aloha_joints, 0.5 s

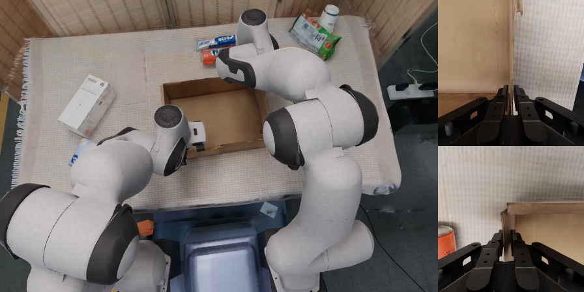R joints 5 29 3 -110 -2 139 51, 619 -156 82, 0 0 -100, -100 -8 0, 12. L joints -5 -3 -20 -160 -3 157 18, 344 91 82, 0 0 -100, -100 -8 0, 10. Camera 9 -17 1184, 30 -2 -95, -9 -100 -1
[-0.095, -0.054, -0.354, -2.795, -0.047, 2.745, 0.308, 0.12, 0.088, 0.509, 0.058, -1.928, -0.040, 2.432, 0.883, 0.14]

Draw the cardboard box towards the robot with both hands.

[-0.133, -0.144, -0.363, -2.863, -0.121, 2.727, 0.338, 0.01, 0.090, 0.433, 0.058, -2.028, -0.038, 2.456, 0.890, 0.00]
